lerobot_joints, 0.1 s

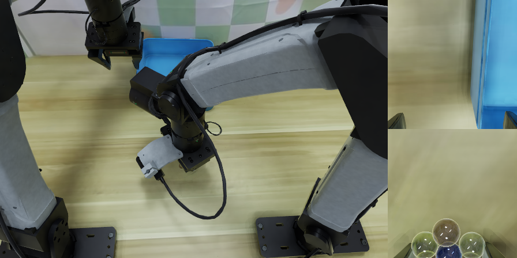R joints 53 99 54 -46 0 -67, 165 -10 17, 0 -1 -100, 86 51 -1, 39. L joints -16 109 88 -63 -2 -14, 368 127 105, 11 0 -99, -3 -100 0, 60. Camera -87 6 548, 53 -5 -85, -6 -100 2
{"right_j1.pos": 53.4, "right_j2.pos": 98.8, "right_j3.pos": 54.4, "right_j4.pos": -46.3, "right_j5.pos": 0.4, "right_j6.pos": -67.5, "right_grip.pos": 40, "left_j1.pos": -16.0, "left_j2.pos": 109.1, "left_j3.pos": 88.4, "left_j4.pos": -63.5, "left_j5.pos": -1.8, "left_j6.pos": -14.4, "left_grip.pos": 61}

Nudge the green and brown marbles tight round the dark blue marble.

{"right_j1.pos": 53.4, "right_j2.pos": 98.8, "right_j3.pos": 54.4, "right_j4.pos": -46.3, "right_j5.pos": 0.4, "right_j6.pos": -67.4, "right_grip.pos": 38, "left_j1.pos": -15.5, "left_j2.pos": 106.9, "left_j3.pos": 88.9, "left_j4.pos": -63.9, "left_j5.pos": -2.3, "left_j6.pos": -15.3, "left_grip.pos": 62}
